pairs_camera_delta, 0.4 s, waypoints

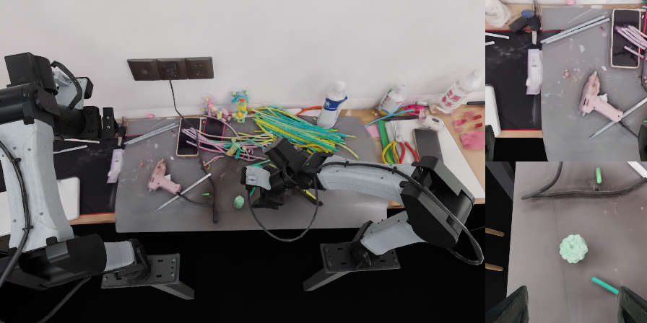R 36 99 832, -61 41 68, 0 -86 51, 63. L -352 -78 668, -3 1 100, 100 -6 3, 98. Camera 861, -1 -49 -87

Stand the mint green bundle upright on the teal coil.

R: position x=-7 y=-3 z=-6 rotation rx=+0.4 ry=-1.8 rz=-0.2 grip=-1
